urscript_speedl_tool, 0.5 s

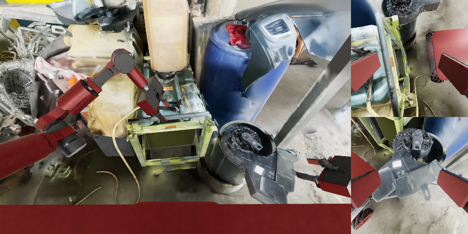R 541 623 257, -39 76 52, 80 0 60, 92. L -50 507 475, 48 88 -6, -12 0 -99, 92. Base. Head 0 49. Camera 1294, -1 75 66, 100 1 0

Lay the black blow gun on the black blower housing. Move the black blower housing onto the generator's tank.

speedl(in_tool([0.000, 0.000, 0.000, 0.00, 0.00, 0.00]), a=5) # right
rq_move(3) # right
speedl(in_tool([0.000, 0.000, 0.000, 0.00, 0.00, 0.00]), a=5) # left
rq_move(1) # left
set_base([0.044, 0.018, -0.003])
set_head([0.00, 0.00])
